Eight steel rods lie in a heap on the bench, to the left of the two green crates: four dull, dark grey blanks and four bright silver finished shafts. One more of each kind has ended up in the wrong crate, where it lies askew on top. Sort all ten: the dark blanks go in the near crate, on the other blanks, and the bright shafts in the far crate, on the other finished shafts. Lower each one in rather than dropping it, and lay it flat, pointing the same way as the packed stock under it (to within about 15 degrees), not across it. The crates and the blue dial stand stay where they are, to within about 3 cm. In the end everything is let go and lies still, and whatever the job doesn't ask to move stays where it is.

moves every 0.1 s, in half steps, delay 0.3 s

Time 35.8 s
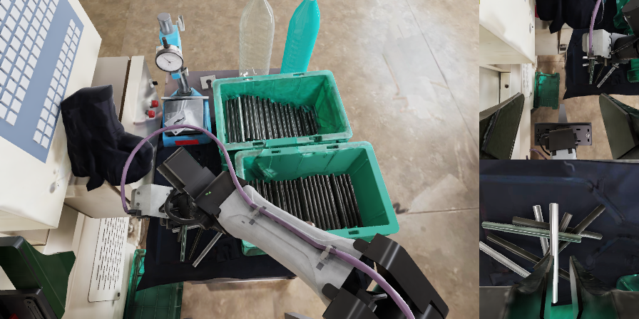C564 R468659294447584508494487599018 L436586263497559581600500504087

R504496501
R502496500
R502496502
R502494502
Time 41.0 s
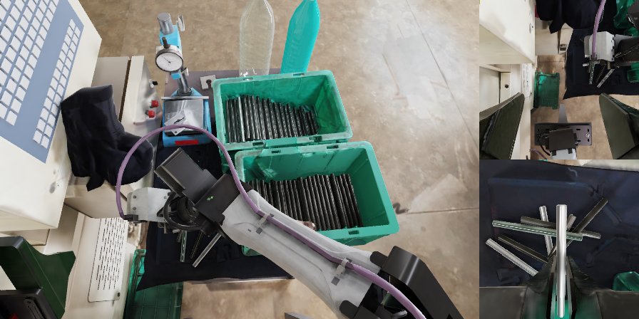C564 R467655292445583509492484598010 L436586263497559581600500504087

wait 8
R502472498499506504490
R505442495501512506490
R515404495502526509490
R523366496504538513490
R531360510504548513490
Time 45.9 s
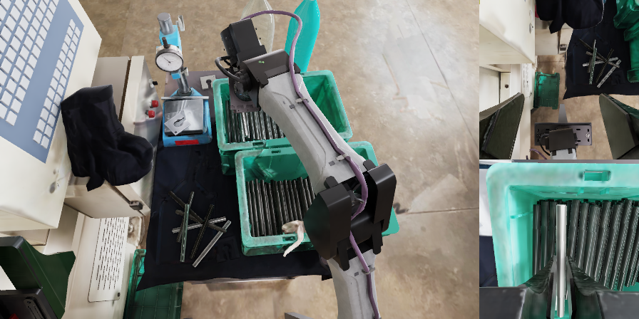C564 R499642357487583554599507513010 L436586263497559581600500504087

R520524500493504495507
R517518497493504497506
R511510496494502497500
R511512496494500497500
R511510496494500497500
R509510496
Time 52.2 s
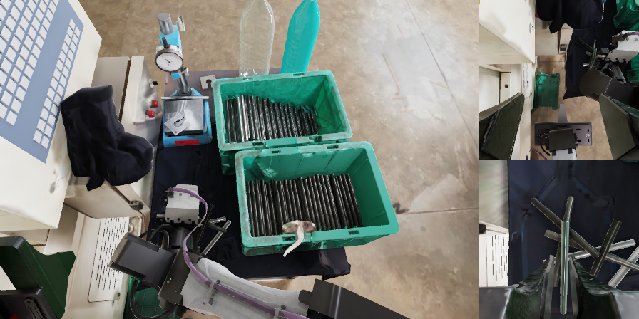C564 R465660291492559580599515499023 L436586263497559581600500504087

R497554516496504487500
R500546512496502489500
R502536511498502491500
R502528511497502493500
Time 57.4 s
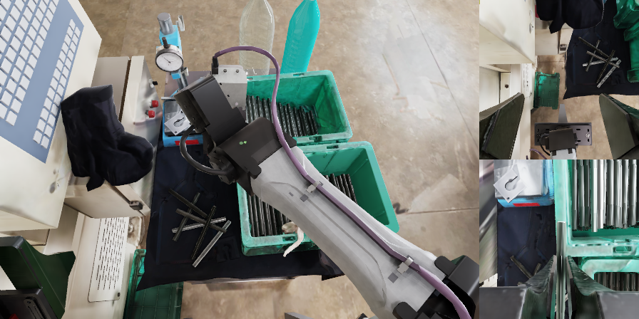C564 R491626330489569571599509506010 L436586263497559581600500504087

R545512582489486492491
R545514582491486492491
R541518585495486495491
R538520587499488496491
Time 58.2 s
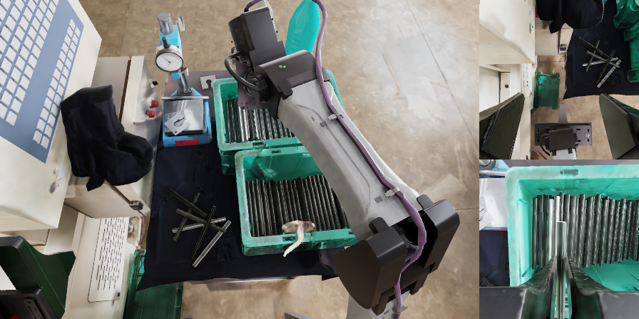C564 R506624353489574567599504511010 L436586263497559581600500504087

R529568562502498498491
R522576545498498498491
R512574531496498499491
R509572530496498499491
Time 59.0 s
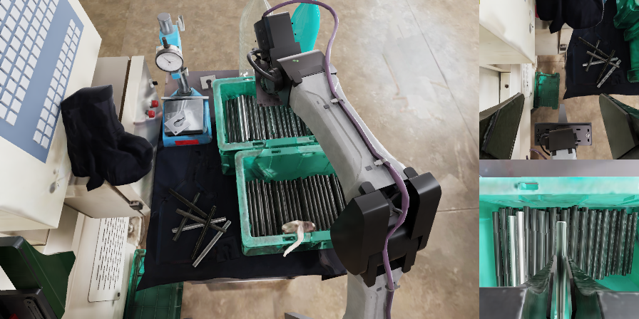C564 R515637359493578562599501510010 L436586263497559581600500504087

R505546527
R506544523500498502491
R506546523
R504544523500498502491
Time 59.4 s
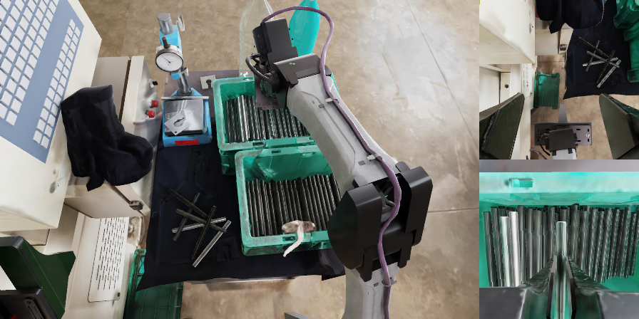C564 R515641359494580560599500510010 L436586263497559581600500504087

R504540523500498502491
R503538525
R503536525
R503534527
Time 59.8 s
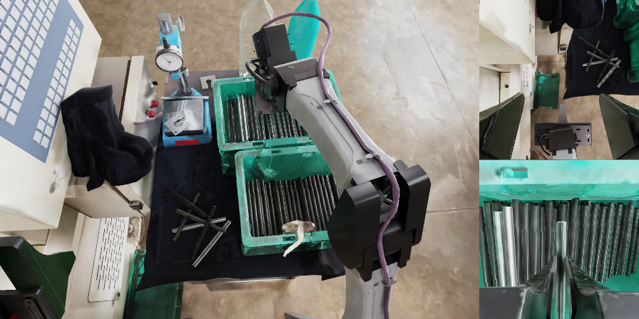C564 R515643358494581558599500510010 L436586263497559581600500504087

R503530529
R502528531
R502526531
R501524527
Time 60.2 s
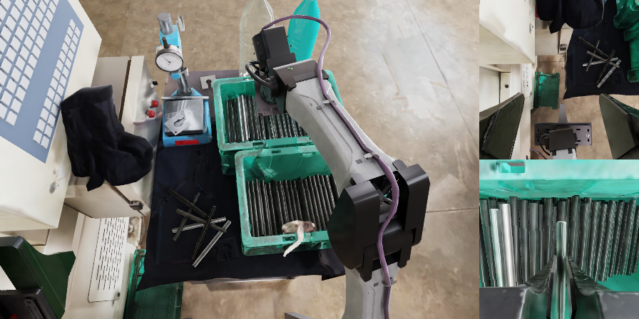C564 R516645358495582557599499510010 L436586263497559581600500504087

R501516518
R498506512
R495504505
R496504501
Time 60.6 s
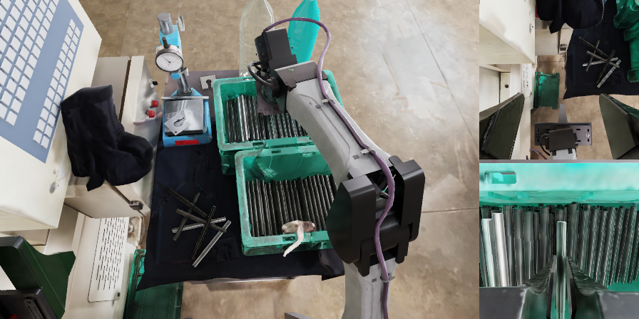C564 R516647361494581559599500510010 L436586263497559581600500504087

R496504499
R496504497
R496504497
R496504497
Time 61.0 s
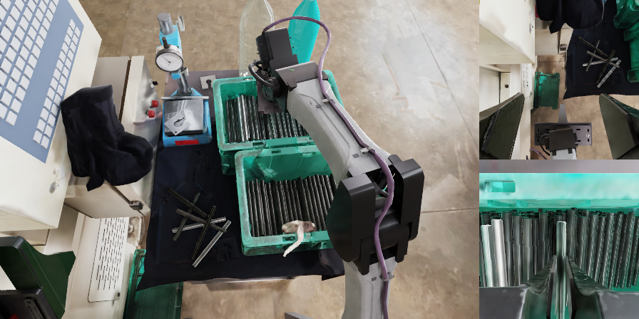C564 R516647362493580559599500511010 L436586263497559581600500504087

R496504497
R498504498
R500504498
hold
R498504500
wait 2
R503504496
R503504496
R501504496498500500514
R501504496498500500508
R501504496498500500506
R495504493
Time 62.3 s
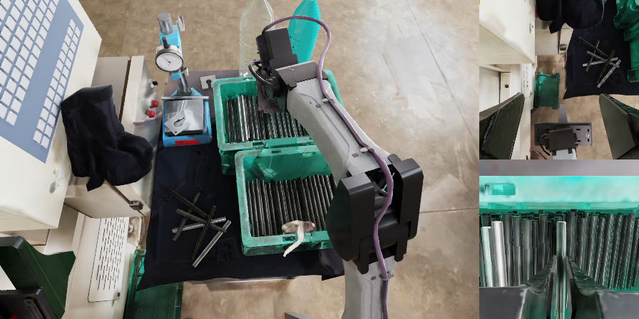C564 R516647362494580559599500511011 L436586263497559581600500504087

R497504493
R497504493
R497504493
R497490493500498500500
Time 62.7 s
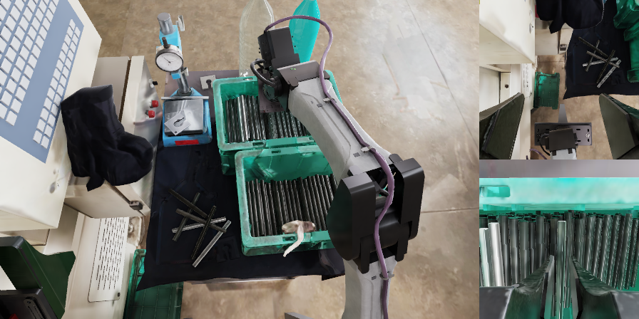C564 R517647362494580560599500510017 L436586263497559581600500504087

R497478495504498501500
R490454480504502501500
R482432466504506501500
R468418443506510503500
R456406422505512505500
R453398414509514506500
R458394413513520509500
R446404408512520510500
R462414413513524507500
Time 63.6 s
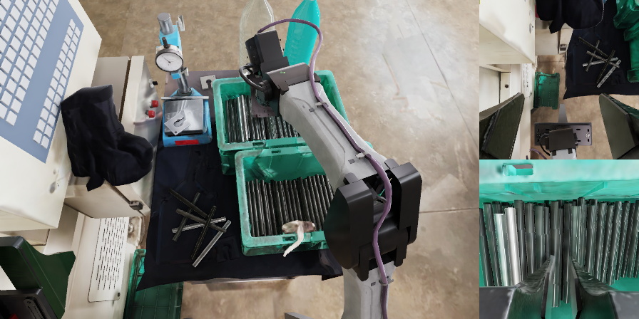C564 R513644355498581559600499506016 L436586263497559581600500504087

R483424419514530503500
R493428421516532501500
R494428424516532501500
R490432423518532503500
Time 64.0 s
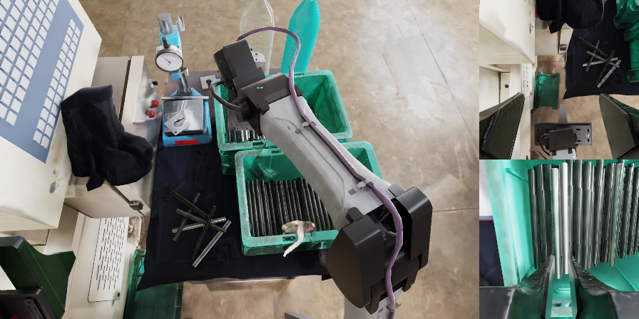C564 R499638342495580559600504502016 L436586263497559581600500504087

R490436423520534504500
R491446419517534505500
R482462411515530507500
R487470418517530507500
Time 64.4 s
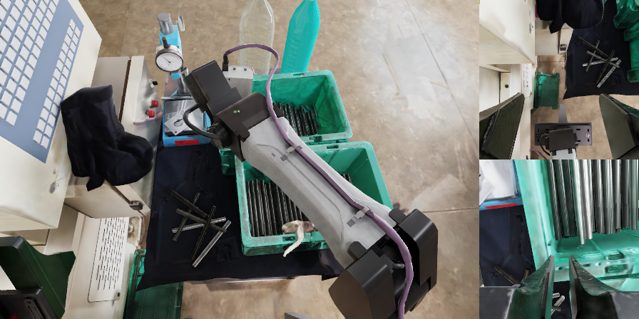C564 R492635332501577563599506492016 L436586263497559581600500504087

R499470431519532506500
R504472436521534506500
R506476438523534506500
R510482439523532506500
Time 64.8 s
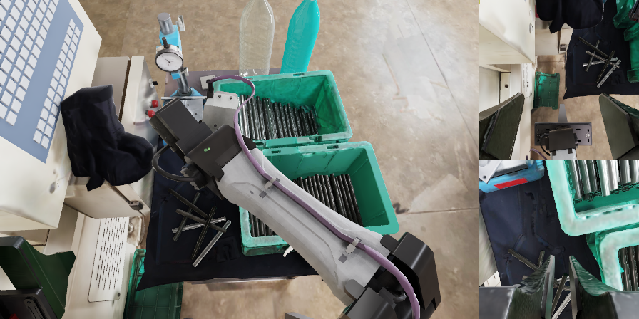C564 R483639316504578563599508485016 L436586263497559581600500504087

R511486441523532506500
R512488445523532508500
R512490447523532508500
R514498450520530504500
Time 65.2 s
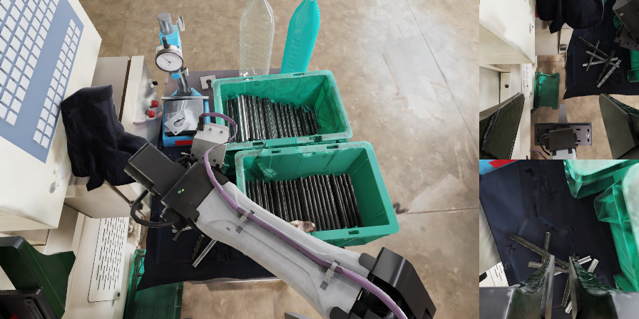C564 R478645304509576565596510476016 L436586263497559581600500504087

R515506452518526499500
R518516459517524497500
R528516473514520492500
R531520486511516486500
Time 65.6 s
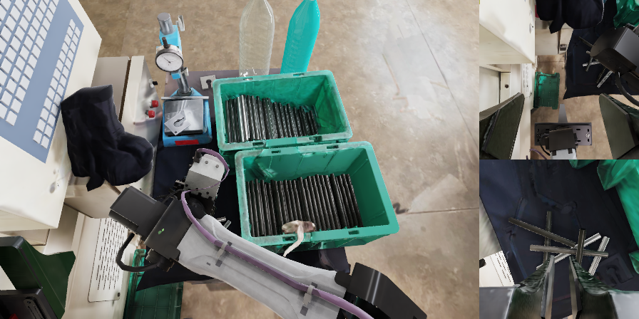C564 R474650294511574567593517467016 L436586263497559581600500504087

R532514494509512483500
R531512496510508481500
R529506495510504481500
R529498499510502481500
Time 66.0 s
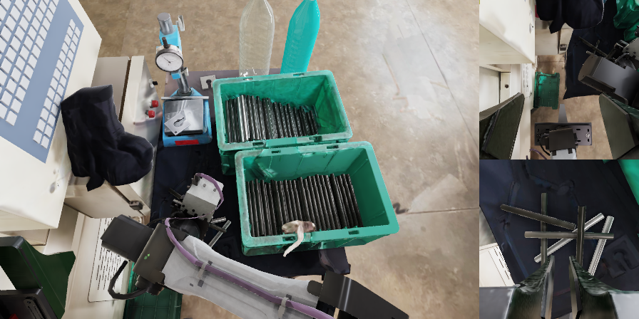C564 R473657289515573566591516461016 L436586263497559581600500504087

R530496502509502483500
R532494502510502481500
R530494502509502483500
R530494502509502483500
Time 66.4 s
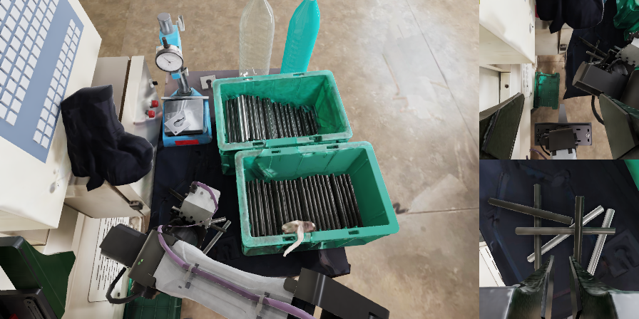C564 R472661287518574565591513461016 L436586263497559581600500504087

R530492502509502483500
R532486504509502483500
R531480506511502486500
R531476508511502486500
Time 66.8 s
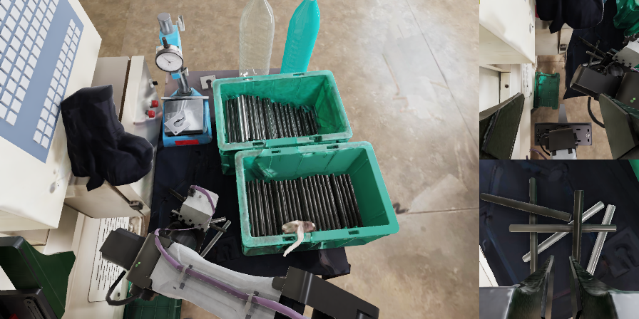C564 R472664286519574565591511461016 L436586263497559581600500504087

R531474510511502486500
R531474510511502486500
R531474510511500486500
R527476509510500488500
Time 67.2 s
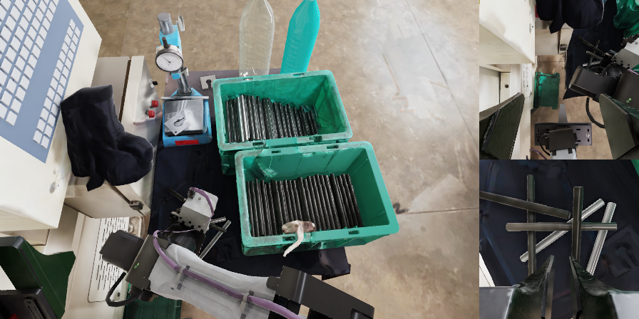C564 R472665285519574565591510461016 L436586263497559581600500504087

R519478506508500491500
R513482505505500495500
R506484501
R500486502
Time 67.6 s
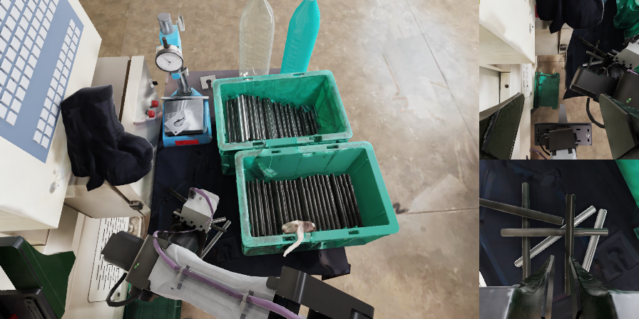C564 R475664286524570567592506461016 L436586263497559581600500504087

R498488502
R494490501
R494490501
R496492501
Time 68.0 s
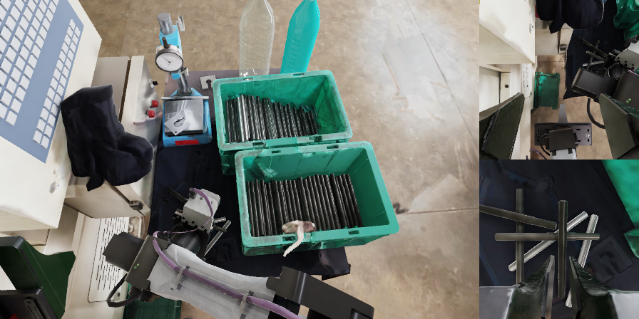C564 R477663286526569568592504461016 L436586263497559581600500504087

R496494499
R496498499
hold
hold
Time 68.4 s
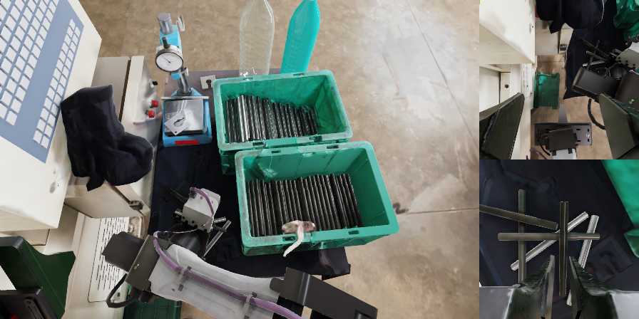C564 R476662286525569568592506461016 L436586263497559581600500504087

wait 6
R501520504496502497510
R504536509495504493510
R504546511496504491507
R506556511494504487500
R506556509494504487500
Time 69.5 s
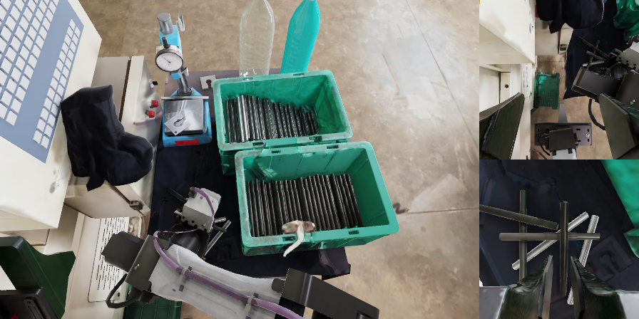C564 R476662286525569568592506461026 L436586263497559581600500504087

R506550511494504489500
R506536511495504493500
R506530511497504495500
R508528510497504495500
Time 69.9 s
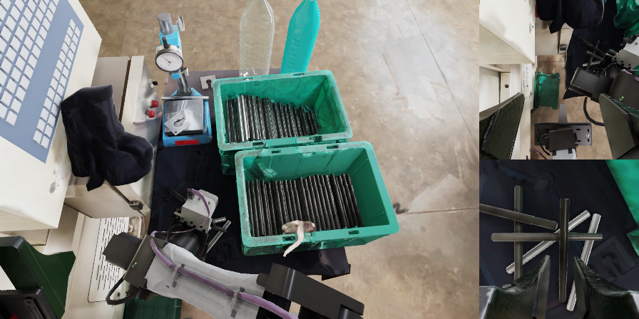C564 R476666287528569567592501461027 L436586263497559581600500504087

R508528510497504495500
R506528509497504495500
R506528509497504495500
R505524507497504495500
R501514504
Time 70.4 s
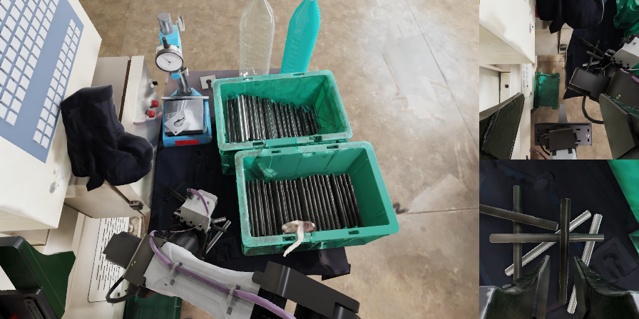C564 R476668287529569567592500460027 L436586263497559581600500504087

R498504502500500502473
R498500500500500502473
R498500500500500502487
R498500500500500502491
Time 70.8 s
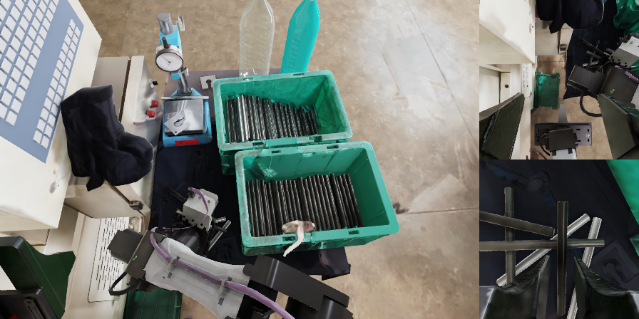C564 R477670288531569566591498459013 L436586263497559581600500504087

R498500500500500502491
R498500500500500502491
R497484495501498506491
R494466491504496509491
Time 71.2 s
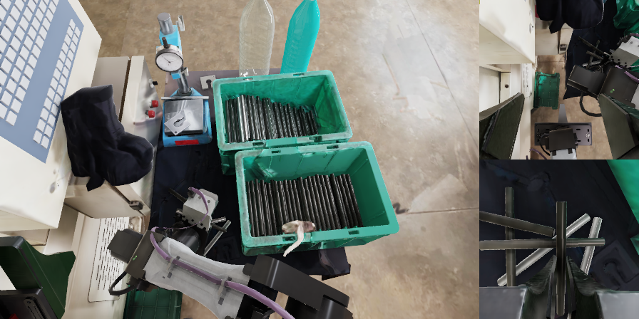C564 R477670288531569565591498459010 L436586263497559581600500504087

R492440488507496518491
R492412486510496522491
R498418489508496520491
R498442491508496514491
R504474489504496503491
R507492487
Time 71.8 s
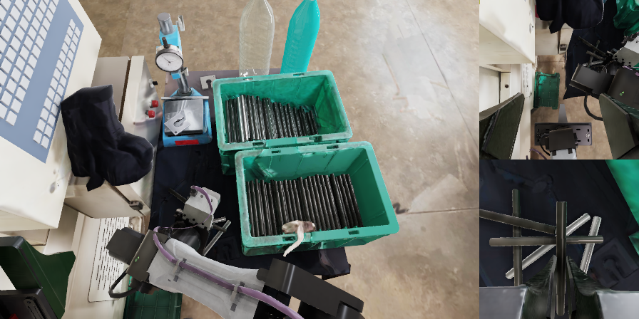C564 R476661288524570567591508459010 L436586263497559581600500504087

R504490489
R504490489
R504490491
R505488495
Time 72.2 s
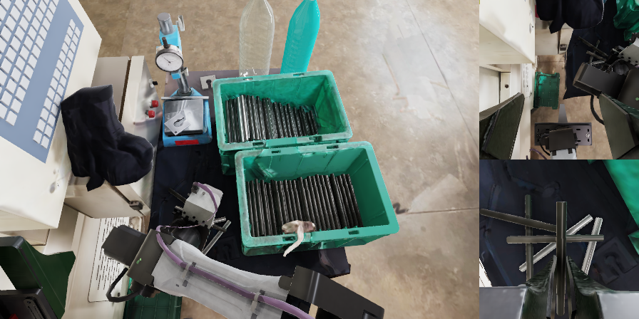C564 R476660288523570568591509460010 L436586263497559581600500504087

R504486501
R504488503
R504492503
R504498503
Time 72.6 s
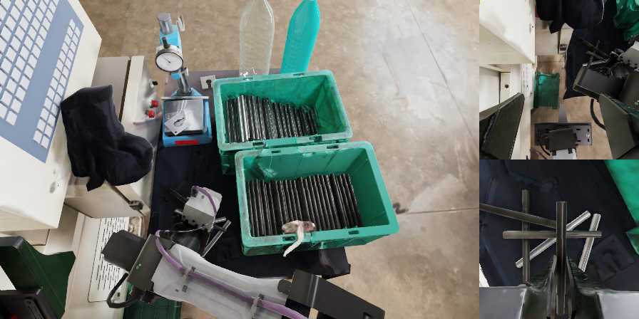C564 R476660286523570568591509461010 L436586263497559581600500504087

R504500503
R504500503
R504500501
R504500503
R504500501
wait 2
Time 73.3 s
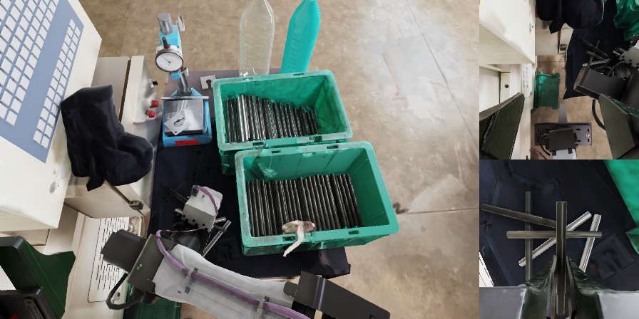C564 R476659287522570568591510461010 L436586263497559581600500504087

hold
hold
hold
hold
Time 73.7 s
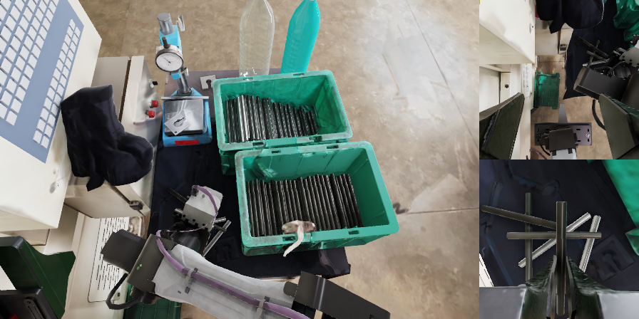C564 R476659287522569569591510461010 L436586263497559581600500504087

hold
R507472503498498500491
R515444507498496498491
R528408513496488497491
R535378521496482497491
R547368531496478499491
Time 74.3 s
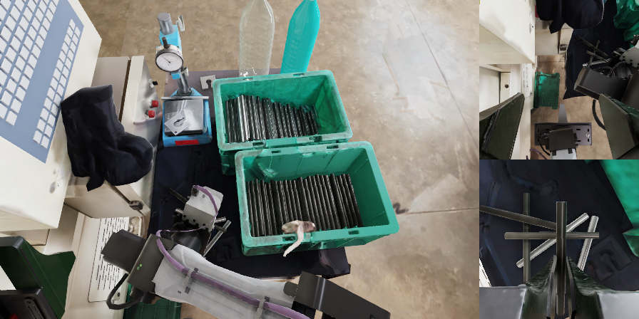C564 R477658286523569568592507461010 L436586263497559581600500504087

R556374537493474497491
R569396535491470494491
R571412536489464494491
R567432533491462496491
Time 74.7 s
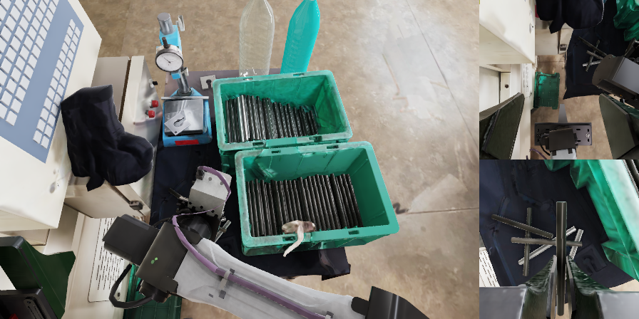C564 R485639290519568571595507469010 L436586263497559581600500504087

R563452530492462499491
R556474529492460499491
R546480535495458503491
R540478538499458508491
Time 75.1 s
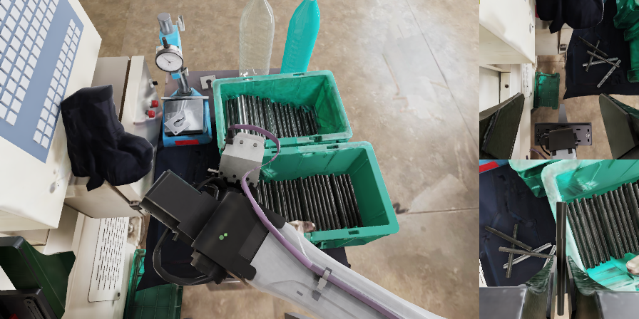C564 R503625295514571570598499481010 L436586263497559581600500504087

R537476544504458511491
R534474547508456514491
R533476551513454515491
R532474557517454516491
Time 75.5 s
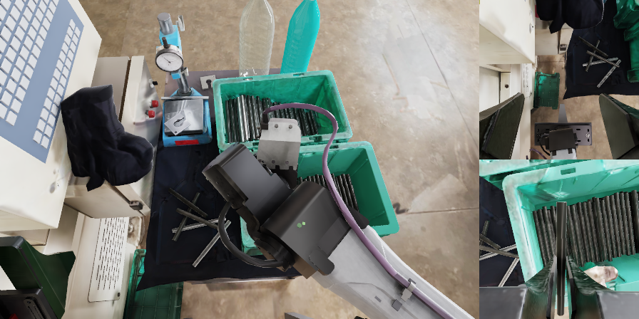C564 R516624298509574567600494492010 L436586263497559581600500504087

R529472562523454517491
R526478564528460515491
R529486562530464514491
R529490562532468514491
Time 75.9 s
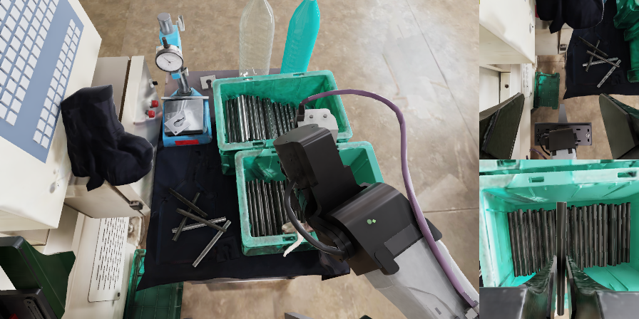C564 R532625302500574567600495505010 L436586263497559581600500504087

R528498554528474513491
R528506548526480511491
R525512541524486511491
R520520536519490510491
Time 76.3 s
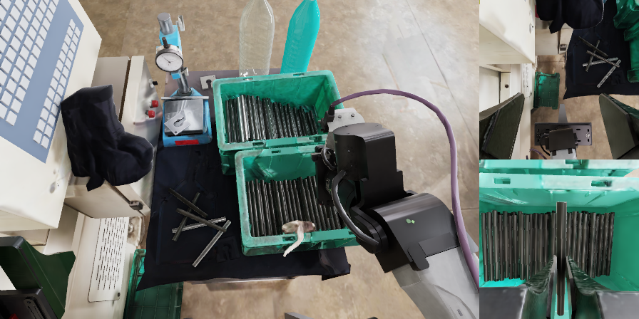C564 R543631304497574567599495510010 L436586263497559581600500504087

R516526532512494510491
R514530531508498510491
R508538532502498511491
R502544535500496510491
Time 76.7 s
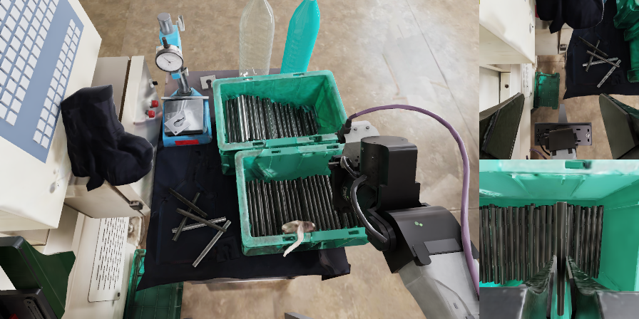C564 R550639302498576565599495509010 L436586263497559581600500504087

R493538537500494510491
R487534536500492510491
R485530536500492510491
R485530534500492512491
